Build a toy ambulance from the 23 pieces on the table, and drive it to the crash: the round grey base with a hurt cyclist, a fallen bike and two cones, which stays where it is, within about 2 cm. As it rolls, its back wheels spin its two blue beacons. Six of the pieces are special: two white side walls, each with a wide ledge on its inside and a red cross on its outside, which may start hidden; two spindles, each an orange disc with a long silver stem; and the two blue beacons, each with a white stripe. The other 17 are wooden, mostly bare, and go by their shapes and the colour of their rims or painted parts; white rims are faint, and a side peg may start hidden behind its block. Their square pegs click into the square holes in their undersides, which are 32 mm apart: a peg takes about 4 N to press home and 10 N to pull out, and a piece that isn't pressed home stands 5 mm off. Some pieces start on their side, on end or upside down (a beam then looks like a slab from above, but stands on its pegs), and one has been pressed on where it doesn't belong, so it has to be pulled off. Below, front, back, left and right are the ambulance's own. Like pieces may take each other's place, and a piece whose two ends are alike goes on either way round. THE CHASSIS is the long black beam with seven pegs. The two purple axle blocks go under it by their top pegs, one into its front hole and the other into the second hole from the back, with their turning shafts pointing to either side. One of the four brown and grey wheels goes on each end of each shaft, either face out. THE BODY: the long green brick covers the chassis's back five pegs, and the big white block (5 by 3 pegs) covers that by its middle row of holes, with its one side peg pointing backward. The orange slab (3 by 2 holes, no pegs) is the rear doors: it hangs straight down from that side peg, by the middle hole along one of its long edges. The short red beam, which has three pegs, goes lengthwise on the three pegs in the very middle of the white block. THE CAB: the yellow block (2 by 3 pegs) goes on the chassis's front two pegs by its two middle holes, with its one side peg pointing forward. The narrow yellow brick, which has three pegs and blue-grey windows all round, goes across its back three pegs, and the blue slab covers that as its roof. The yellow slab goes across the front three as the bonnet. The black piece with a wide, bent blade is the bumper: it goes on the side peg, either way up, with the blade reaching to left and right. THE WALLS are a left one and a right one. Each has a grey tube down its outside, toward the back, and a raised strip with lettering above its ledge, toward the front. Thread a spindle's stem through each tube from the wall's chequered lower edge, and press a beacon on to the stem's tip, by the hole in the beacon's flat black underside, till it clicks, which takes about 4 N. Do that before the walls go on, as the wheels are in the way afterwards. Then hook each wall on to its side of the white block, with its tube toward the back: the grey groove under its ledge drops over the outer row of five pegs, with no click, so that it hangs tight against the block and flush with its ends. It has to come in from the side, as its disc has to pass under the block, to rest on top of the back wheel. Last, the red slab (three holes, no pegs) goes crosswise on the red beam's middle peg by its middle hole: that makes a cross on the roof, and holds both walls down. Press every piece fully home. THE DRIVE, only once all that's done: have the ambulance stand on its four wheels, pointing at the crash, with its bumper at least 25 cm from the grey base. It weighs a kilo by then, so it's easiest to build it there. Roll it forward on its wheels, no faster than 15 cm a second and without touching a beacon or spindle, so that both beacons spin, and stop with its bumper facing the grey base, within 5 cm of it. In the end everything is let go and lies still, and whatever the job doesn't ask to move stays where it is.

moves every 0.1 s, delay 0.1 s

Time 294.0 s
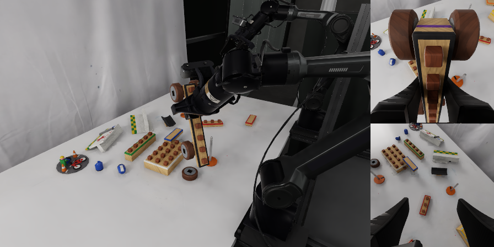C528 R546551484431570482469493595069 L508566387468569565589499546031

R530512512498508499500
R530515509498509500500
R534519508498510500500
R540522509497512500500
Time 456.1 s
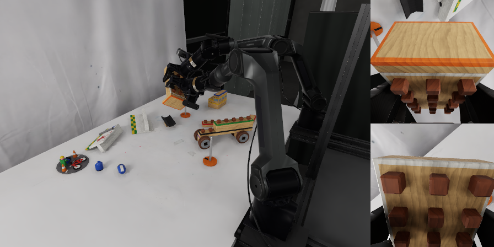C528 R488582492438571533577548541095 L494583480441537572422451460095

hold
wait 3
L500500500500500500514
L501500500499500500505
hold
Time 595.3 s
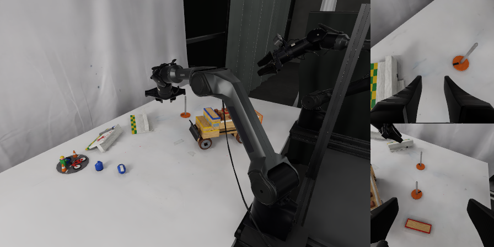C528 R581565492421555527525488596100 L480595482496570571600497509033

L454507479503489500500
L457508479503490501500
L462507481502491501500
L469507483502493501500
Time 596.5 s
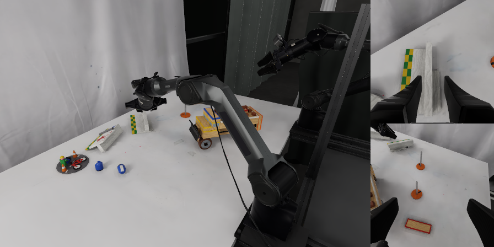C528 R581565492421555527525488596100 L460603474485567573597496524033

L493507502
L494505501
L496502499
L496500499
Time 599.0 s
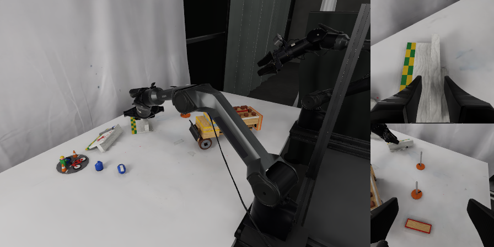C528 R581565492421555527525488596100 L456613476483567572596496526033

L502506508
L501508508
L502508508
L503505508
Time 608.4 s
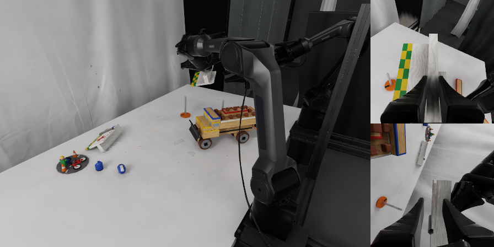C528 R540567466406532489471406481026 L525558476535551579593474475016

R493498497
R495497497
R495496497
R496496497
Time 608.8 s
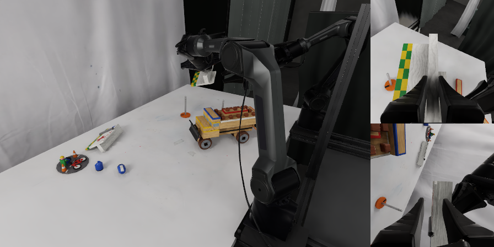C528 R539567466406532489471406481026 L525558476535551579593474475016

R496496497
R497497498
R498498499
hold
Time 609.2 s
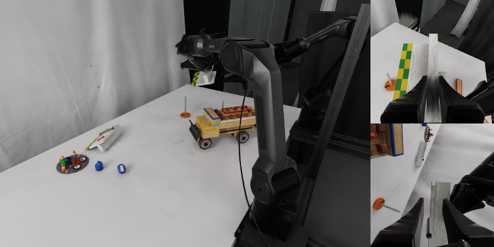C528 R538566466406531488471406481026 L525558476535551579593474475016

hold
hold
hold
R492502499
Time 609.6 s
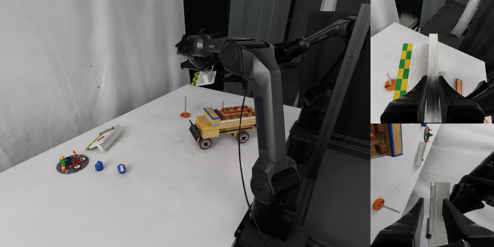C528 R538566466406531488471406482026 L525558476535551579593474475016

R485503498
R487503498
R488503498500499500500
R488503498
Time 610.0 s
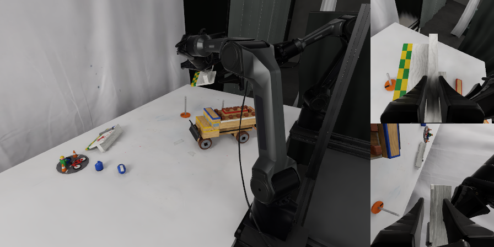C528 R534567465406531488471406483026 L525558476535551579593474475016

R487503498
R491502499
R493501499
R493501499
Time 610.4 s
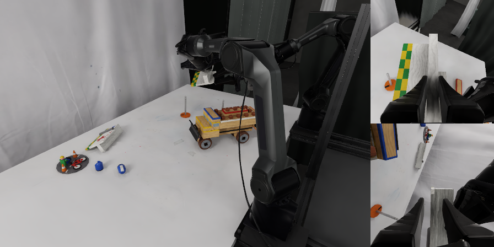C528 R530569465406532487471406484026 L525558476535551579593474475016

R492502499
R492502499
R492502499
R494501499
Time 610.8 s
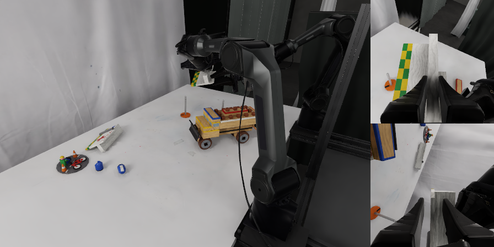C528 R528569464406532487470406484026 L525558476535551579593474475016

R497500499
hold
hold
hold
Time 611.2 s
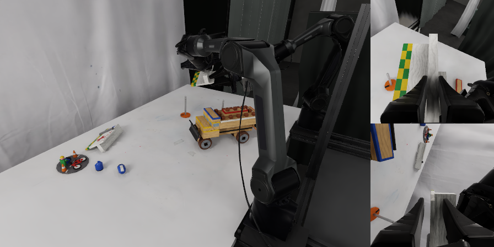C528 R527570464406532487470406484026 L525558476535551579593474475016

R500499500501500501474
R500500500500500501474
R500500500500500500488
hold
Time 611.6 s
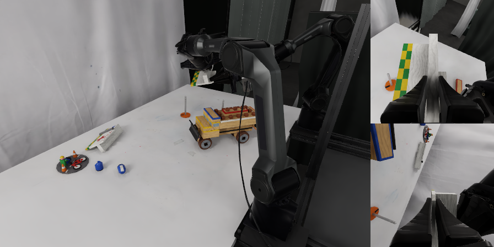C528 R526570464406531487471406483005 L525558476535550579593474475016

hold
hold
hold
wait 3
L500501501500501500519
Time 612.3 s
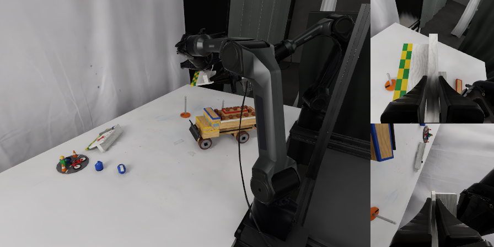C528 R526570464406531487471406483005 L525558476535551579593474475016

L500501500500501500519
L501501500500501500515
hold
hold
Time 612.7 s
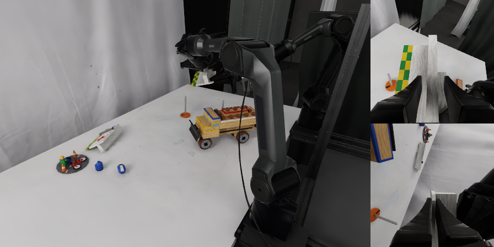C528 R526570464406532487470406485005 L525558476535550579593475475033

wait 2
L493494489
L487487477499499500500
L489488478
L482486474498495497500
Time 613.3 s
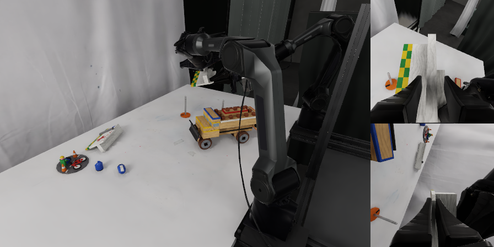C528 R526570464406532487470406484005 L523555473535550579593474475033

L477488472496492494500
L472495474493487489500
L469500480492484487500
L470506484491482485508
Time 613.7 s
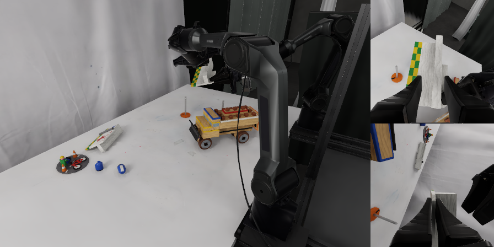C528 R526570464406532487470406484005 L516552466531550581593465486033

L471510486490482484508
L471510485491481484505
L471510485491481484500
L470511485491481484500
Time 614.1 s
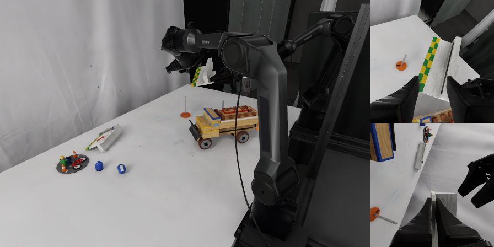C528 R526570464406532487470406484005 L508555463526553581585448506041

L469510485492480484500
L469512485492480484500
L469513484492479484500
L469514484492479484500
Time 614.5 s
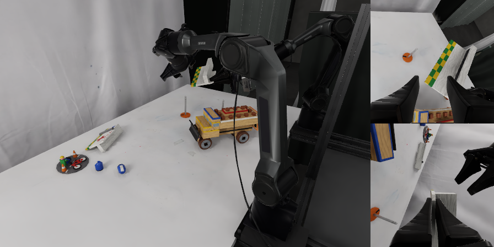C528 R526570464406532487470406484005 L500557459520555581572436526041

L469515484493479484500
L469515483493479485500
L470516482493479485500
L470516481493479484500
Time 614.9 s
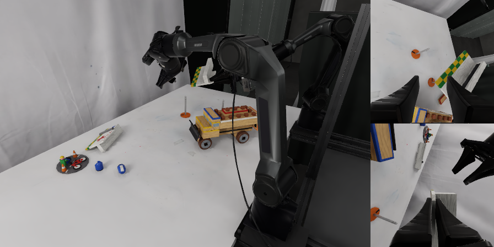C528 R526570464406532487470406484005 L493561454514558580552427544041

L470517481493479484500
L471517481494479484500
L472519480494479484500
L472520479494478484500
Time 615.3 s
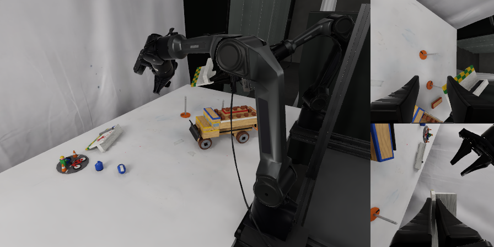C528 R526570464406532487470406484005 L486564449508561579528422556041

L472520479494478484500
L472520478494478484500
L473520478494478485500
L474521477495478485500
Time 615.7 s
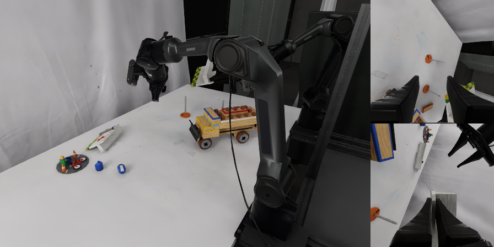C528 R526570464406532487470406484005 L480567444503563577505423563041

L475521477495478485500
L475521476495478484500
L475521475495478484500
L476521474496478485500
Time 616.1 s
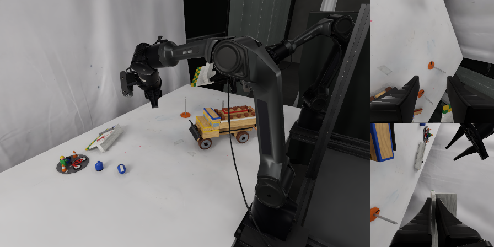C528 R526570464406532487470406484005 L474572438498566575478427564041

L477522474496478485500
L478522474496478485500
L479522474496478485500
L480522473496477485500
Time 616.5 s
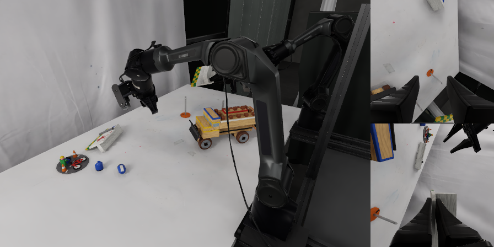C528 R526570464406532487470406484005 L468577431493570571450436558041

L480522472497477485500
L481522472497477486500
L481522472497477486500
L482523472497477486500
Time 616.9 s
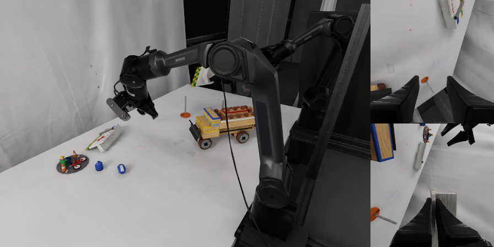C528 R526570464406532487470406484005 L463582424488573568428447545041

L482523471497477486500
L484523470497477486500
L484523470498477486500
L485523470498477486500
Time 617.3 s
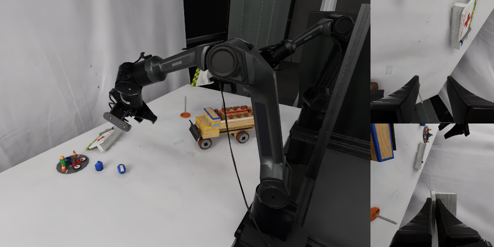C528 R526570464406532487470406484005 L460586417485575564414458529041

L486524470498477486500
L487524469498477486500
L488524469498477486500
L489523469498476486500
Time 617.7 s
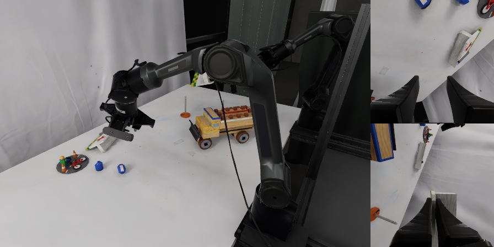C528 R526570464406532487470406484005 L456592409482579559404474505041

L489523469498476487500
L490524468498476487500
L491525468498476487500
L492526468498477487500
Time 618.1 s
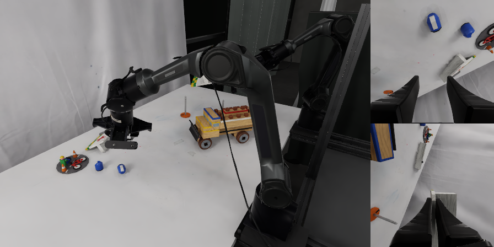C528 R526570464406532487470406484005 L454597401479582554403488481041

L493526470498478488500
L495521476498483491500
L496521484498489494500
L497521490498494497500
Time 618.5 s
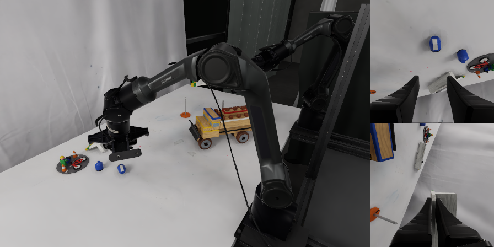C528 R526570464406532487470406484005 L453602395479584550407498464041

L497522493498496498500
L498520494498496498500
L498517495499497498500
L499516496499497499500
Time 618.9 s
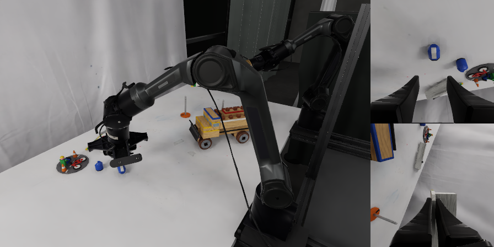C528 R526570464406532487470406484005 L452607395479585549408499462041

L499515497
L499515497
L499513497
L500511496
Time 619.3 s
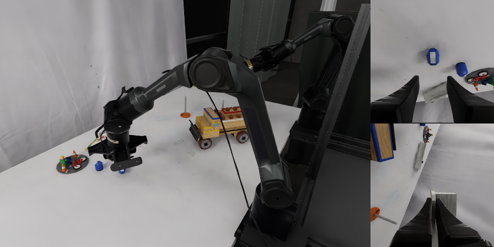C528 R526570464406532487470406484005 L451610395478585548408499460041

L501508496
L501507496
L501507496
L500506496
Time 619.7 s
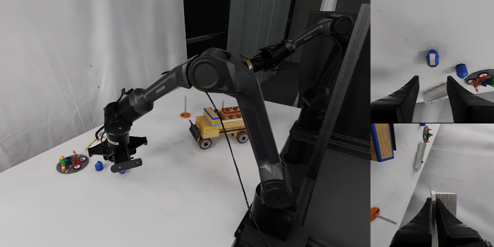C528 R526570464406532487470406484005 L451610395478585548408499460041

L500505497
L500503498
L500502498
L500501498
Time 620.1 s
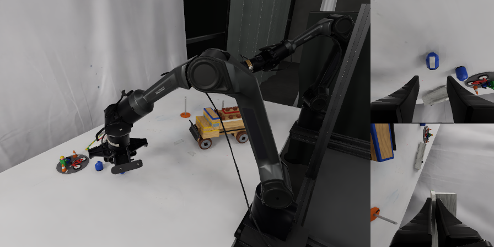C528 R526570464406532487470406484005 L452612394478585548409499459041

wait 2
L499507502
L497514503500499500500
L496518504
L497517504
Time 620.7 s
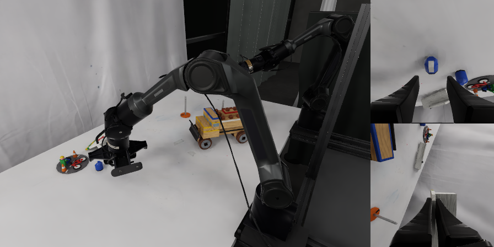C528 R526570464406532487470406484005 L451615394478586547409499458041

L498514505500499500500
L499508505
L499506505
L499506505
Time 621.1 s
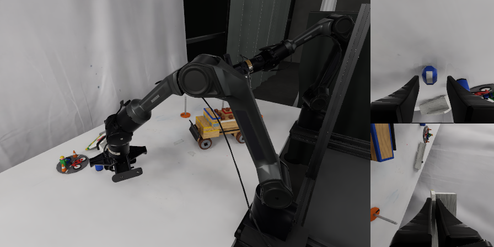C528 R526570464406532487470406484005 L450619394478586546409499458041

L499507505
L499507506
L499507506
L500505505
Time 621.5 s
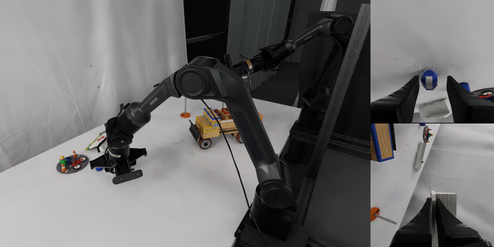C528 R526570464406532487470406484005 L450622395478586546409499457041

L500502504
L500499503
L500499503
L500499503
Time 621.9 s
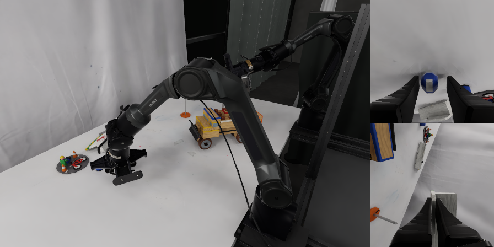C528 R526570464406532487470406484005 L450623395477586546409499457041

L500499502
hold
hold
hold
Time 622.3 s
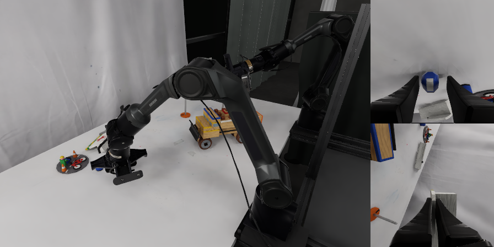C528 R526570464406532487470406484005 L450623396477586546409499458041

L500500501500500500460
L500500501500500500460
L500499500500500500473
L500499500500500500477
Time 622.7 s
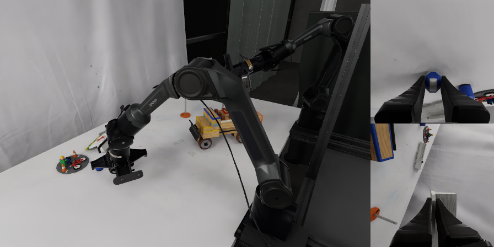C528 R526570464406532487470406484005 L450623396478586546409499458023

L500500500500500500477
L500500500500500500477
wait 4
L500486500
L499472500
L500468506497505506490
L502469512495511512490
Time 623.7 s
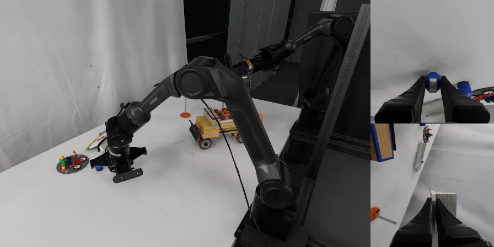C528 R526570464406532487470406484005 L450619396477586545409498458023

L505478517493515515490
L507486518492517516490
R495494512496506499496 L507490516491517517490
R490488524492512498496 L506490516490518518490
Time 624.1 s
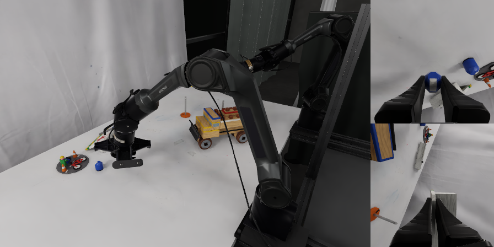C528 R526569464406532487470406484005 L452614403472585544405482475023

R487486531488517496496 L506489516491518518490
R487489535485520495496 L506488517491518518490
R489494536483521494496 L506487517491518518490
R490498535482521494496 L506487517492518519490
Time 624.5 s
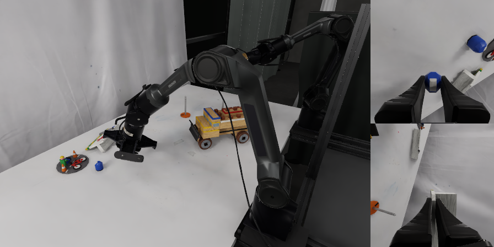C528 R522564473406534500466406500005 L455612409466584543406465496023

R492500534481520495496 L507486517492518519490
R493500533481519495496 L507485517492518519490
R495501531481519496496 L508484518492517519490
R495502530482519496496 L508483519492518519490
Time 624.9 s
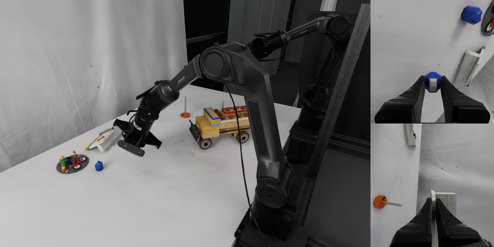C528 R519562483409539513465409524005 L458610415460581543415450517023

R496503528481520496496 L509483519493518520490
R497503527481520496496 L509483519493518520490
R498504527481520496496 L510482519494518520490
R499504526482519496496 L511481520494517519490
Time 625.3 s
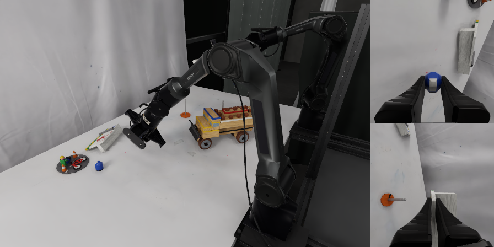C528 R518561490414545523469417547005 L462607421455577546431437536023

R500505525482519496496 L512480520494518520490
R501507523481519496496 L512479520495517520490
R502507521481519497496 L514478520495518521490
R503508520481519497496 L514477520495518521490
